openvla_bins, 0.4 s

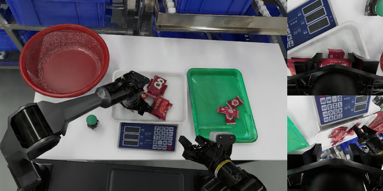R 153 144 684, -44 -39 81, -85 -10 -51, 56. L -47 38 802, -4 28 96, -89 -45 9, 64. Camera 857, 10 -40 -91

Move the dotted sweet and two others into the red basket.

128 128 128 128 128 128 169 127 131 135 128 128 128 189
